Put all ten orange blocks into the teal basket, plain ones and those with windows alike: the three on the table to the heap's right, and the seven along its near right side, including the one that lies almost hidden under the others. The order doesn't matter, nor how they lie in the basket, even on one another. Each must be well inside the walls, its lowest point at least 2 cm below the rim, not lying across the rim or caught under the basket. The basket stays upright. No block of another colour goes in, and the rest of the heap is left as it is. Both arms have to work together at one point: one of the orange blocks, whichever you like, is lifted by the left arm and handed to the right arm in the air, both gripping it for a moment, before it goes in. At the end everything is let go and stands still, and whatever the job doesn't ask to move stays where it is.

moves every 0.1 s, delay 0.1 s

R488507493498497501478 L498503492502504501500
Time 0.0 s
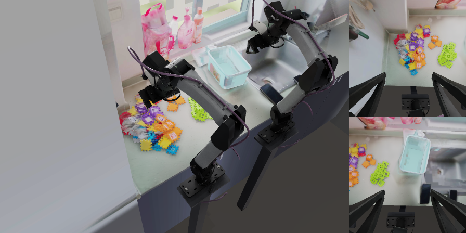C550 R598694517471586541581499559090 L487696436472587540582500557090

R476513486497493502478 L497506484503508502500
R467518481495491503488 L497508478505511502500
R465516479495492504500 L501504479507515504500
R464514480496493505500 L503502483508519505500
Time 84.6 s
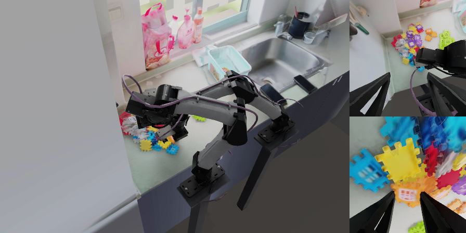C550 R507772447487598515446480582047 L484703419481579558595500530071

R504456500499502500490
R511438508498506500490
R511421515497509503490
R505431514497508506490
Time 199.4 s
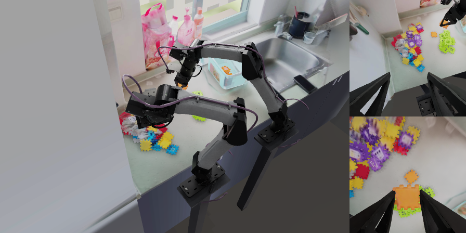C550 R514743505475596507535502594047 L484703419481579558595500530072

R537488522500509498490
R529487520501508499490
R529486522501508499490
R530489521501509499490
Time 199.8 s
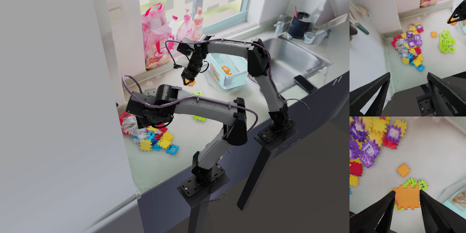C550 R523740511476597509543503590047 L484703419481579558595500530072

R537491522500510497490
R530493518500508498490
R530491521501509498490
R532492520501509498490
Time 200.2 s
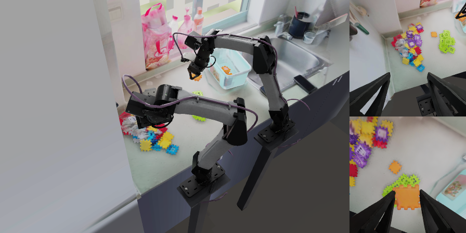C550 R531736517477597511551503586047 L484703419481579558595500530072

R538492523500511498490
R531493519500509498490
R532494519500510498490
R533497519500510497490
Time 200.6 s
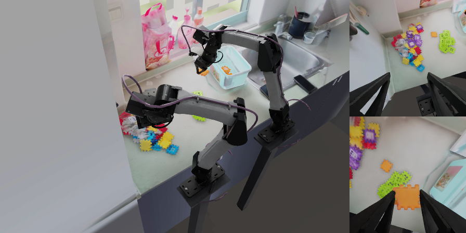C550 R540733524477596514560503580047 L484703419481579558595500530072

R539498522500512497490
R531498518500509497490
R532498519500510497490
R533499519500510498490
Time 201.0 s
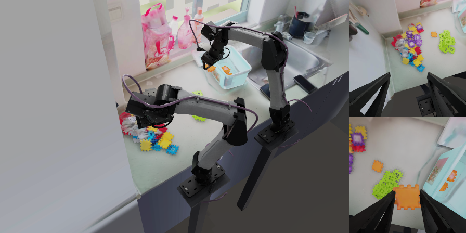C550 R550732531479597516568502573047 L484703419481579558595500530072

R539501522500512498490
R532501518500510498490
R530500520500510498490
R530500521501510498490
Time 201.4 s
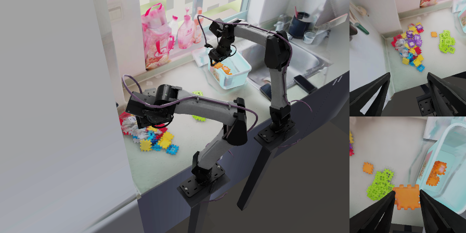C550 R560732537482597517576502565047 L484703419481579558595500530072

R536500524501512498490
R530500520500510498490
R531502520500510498490
R531503520500510498490
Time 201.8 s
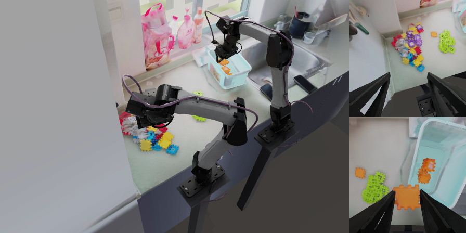C550 R569732544484597519582502557047 L484703419481579558595500530072

R536505524500512498490
R530505519500510498490
R526516518500508498490
R521527516500507498490
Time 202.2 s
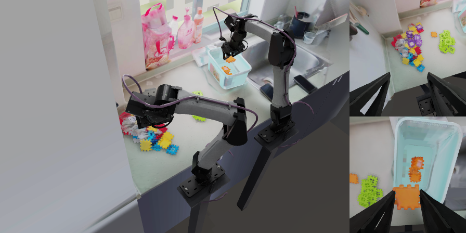C550 R578732550486597521588502547047 L484703419481579558595500530072

R523537517500507498490
R519543516500506499490
R512548515501504499490
R504549512
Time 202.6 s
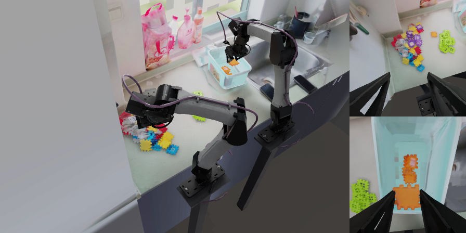C550 R584741552488597521591502542047 L484703419481579558595500530072

R501541510
R500537510
R501533509
R501533507
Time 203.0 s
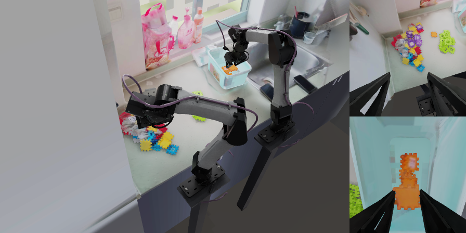C550 R584751553488597522591502541047 L484703419481579558595500530072

R502533505
R503529504
R503526504
R503524503
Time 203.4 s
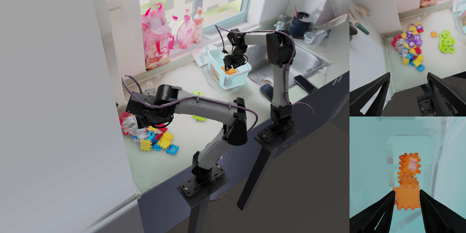C550 R584756554487596523591502541047 L484703419481579558595500530072

R503524502498501498490
R504525501498501497490
R504525500497501497490
R504522500497501497490
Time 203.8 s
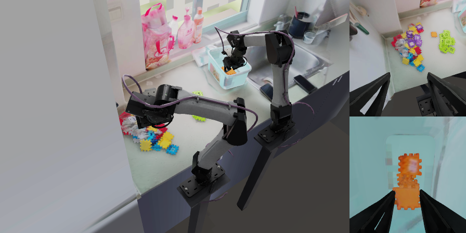C550 R584759555487596524591502541047 L484703419481579558595500530072

R504519500497501497490
R505517499498501497490
R505517499497501497490
R505516499497501497490
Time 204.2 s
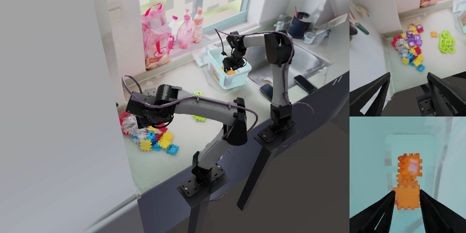C550 R583760555487596524591502541047 L484703419481579558595500530072

R504515500497501497490
R504512500498501498490
R503507501
R502501502
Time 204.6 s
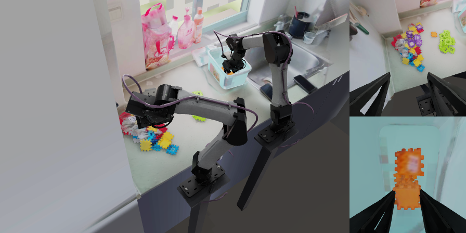C550 R584764554489597522591501540047 L484703419481579558595500530072

R501500501
R501500500
hold
hold
R501500499500500500521
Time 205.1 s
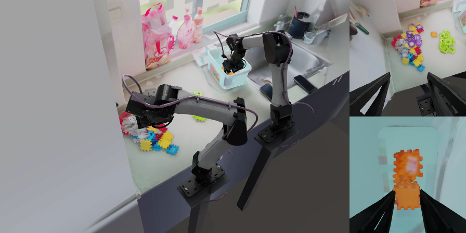C550 R585764555489597523592501540047 L484703419481579558595500530072

R500500499500500500521
R500500499500500500519
hold
hold
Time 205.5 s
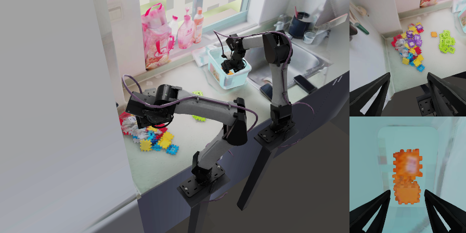C550 R585764555489597522592501540067 L484703419481579558595500530072

hold
R500478500
R500456500
R498435500
R496419501502499501500
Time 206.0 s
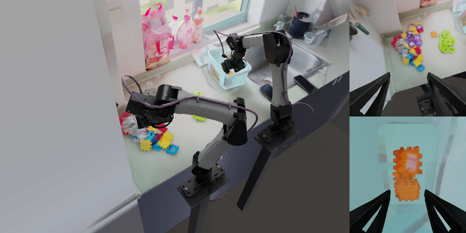C550 R585761554490597520592501540067 L484703419481579558595500530072

R486422490501494500500
R477433478499490499500
R469457466496484497500
R463473461496479497500
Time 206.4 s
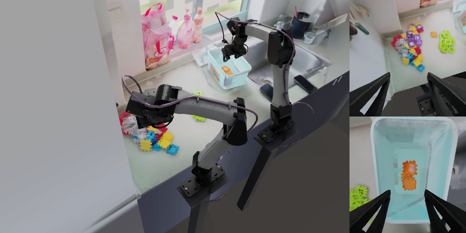C550 R580740556488596524590501543067 L484703419481579558595500530072

R473483469497482497500
R473485473498481498500
R468484476500479499500
R474484483501483500500
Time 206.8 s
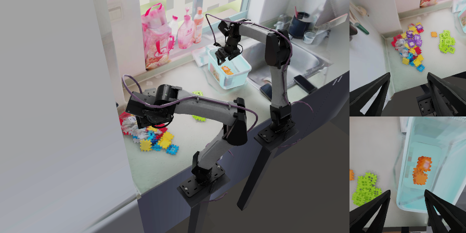C550 R572737546488598518582499558067 L484703419481579558595500530072

R469488479500480500500
R468492478499479499500
R463495476499476499500
R458500473498473499500
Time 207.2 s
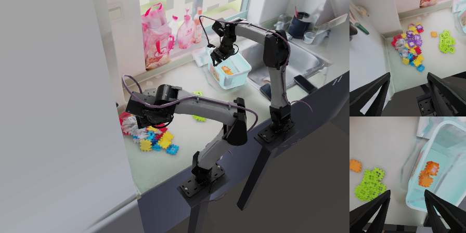C550 R563735541487598517571497571067 L484703419481579558595500530072

R458507472497472498500
R460509472497473498500
R461512472497473498500
R461513472497472498500
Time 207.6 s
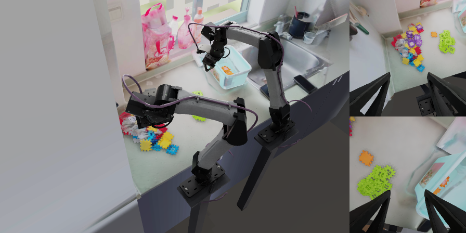C550 R551737534485598513551496586067 L484703419481579558595500530072

R461515473497472499500
R461517473497472499500
R461519472496473499500
R460519472497473500500
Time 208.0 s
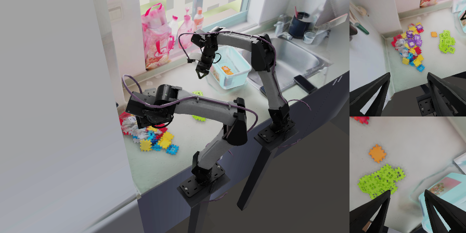C550 R541743527486599508528496596067 L484703419481579558595500530072

R470513478497479500500
R471513478497479500500
R468513479497479501500
R472512480497482501500
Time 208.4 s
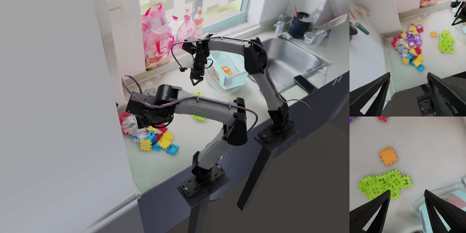C550 R532749522487599505509497600067 L484703419481579558595500530072

R470516474496480500500
R470517473496481500500
R469516475497481500500
R479512478496486500500
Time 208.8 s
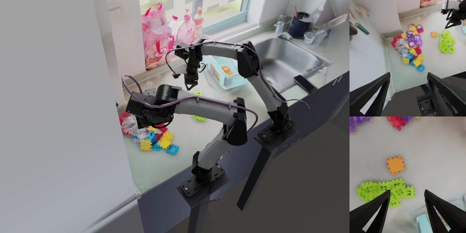C550 R523754517486599502493497600067 L484703419481579558595500530072

R484511480496488500500
R487510483496491500500
R486511485497491500500
R486512484497492500500
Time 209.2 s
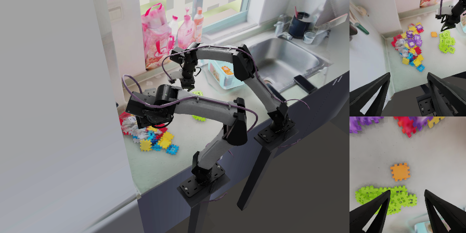C550 R519758514487599501484497599067 L484703419481579558595500530072

R488511483497492500500
R488509486497493500500
R488507488497494501500
R488507488497494501500
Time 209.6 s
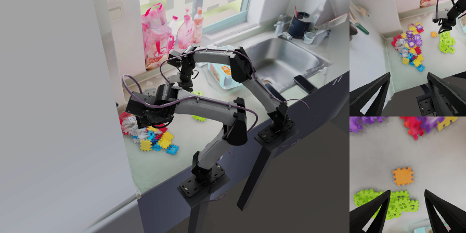C550 R516761512488599500480498598067 L484703419481579558595500530072

R490507487497494501500
R490506487497494501500
R491504488497495501500
R492502489497495501500
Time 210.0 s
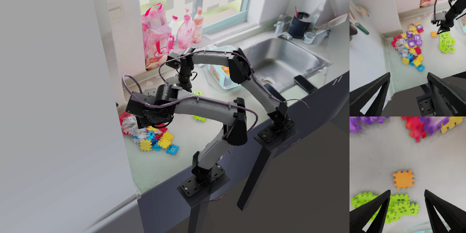C550 R515763511489599499478498598067 L484703419481579558595500530072

R493501490497496501500
R493500490497496501500
R494501490497496501500
R495502490497496501500
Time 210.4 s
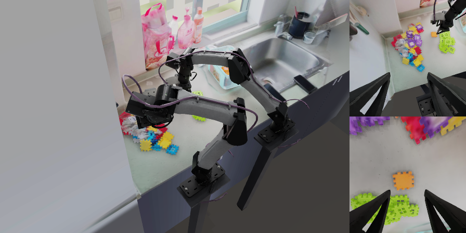C550 R514763511488599499478498597067 L484703419481579558595500530072

R497502490497496500500
R498501493497497500500
R500501496
hold
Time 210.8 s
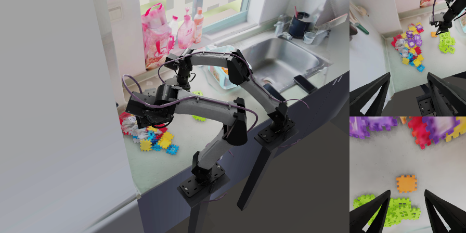C550 R513764509487599497474500597067 L484703419481579558595500530072

R502499500
R502499501
hold
hold
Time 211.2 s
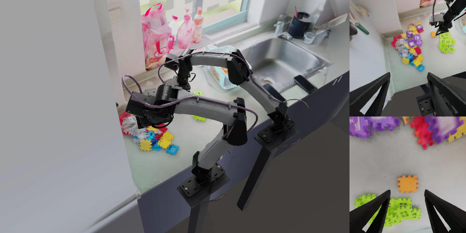C550 R513764508487599495474501596067 L484703419481579558595500530072

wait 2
R501508501
R501514501
R502519501
R500518502
R498515503
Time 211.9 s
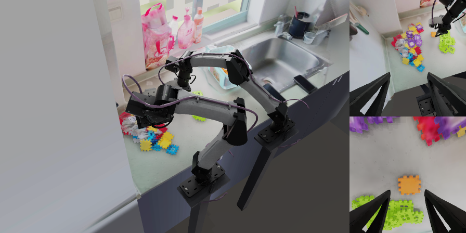C550 R514768508489599495474502596067 L484703419481579558595500530072

R497512503502499502500
R498512503
R499513503
R499512503
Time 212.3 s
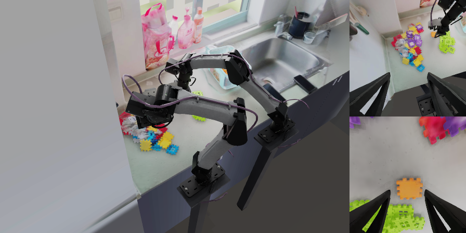C550 R514771508488599495473502596067 L484703419481579558595500530072

R500511503
R501510502
R501508502
R500505503
